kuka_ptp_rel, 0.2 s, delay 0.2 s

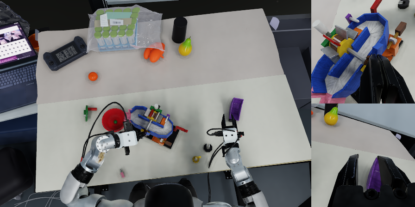R joints 1 -57 6 -20 39 8 -15, 346 -252 128, 99 -3 -10, 1 -95 32, 24. L joints -29 68 -11 -28 -35 26 -49, 275 85 148, 32 -80 -51, -93 -19 -30, 0. Camera 64 33 1021, 36 0 -93, -1 -100 -1

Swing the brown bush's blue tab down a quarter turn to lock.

R: GRIP(23.7)
L: PTP_REL {A1 0.29, A2 -0.49, A3 -0.74, A4 -1.10, A5 0.38, A6 0.48, A7 1.18}
